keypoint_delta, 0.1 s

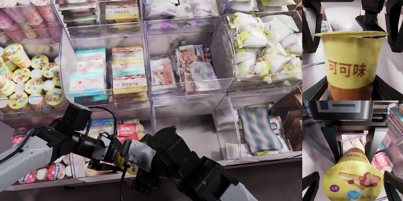R -41 601 102, -71 67 19, 25 0 97, 93. L -72 642 116, 87 43 -24, -26 -1 -96, 53. Camera 945, 1 90 44, 100 -1 0

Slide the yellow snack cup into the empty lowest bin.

R499503499503501509500503490 L500500500501500505499500496
